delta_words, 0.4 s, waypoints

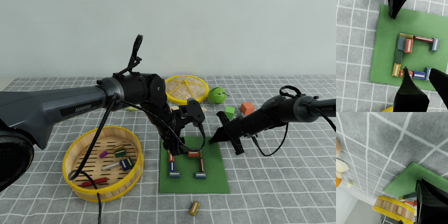R 153 488 380, -60 79 9, 31 34 -89, 0. L 29 424 318, 30 95 4, 15 0 -99, 39. Camera 507, 0 68 73, 100 0 0

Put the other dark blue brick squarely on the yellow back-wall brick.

R right 1 down 2 near 1 tipaway 0 L left 160 down 7 near 36 tipnear 2 ccw 19 tipleft 7 open 1
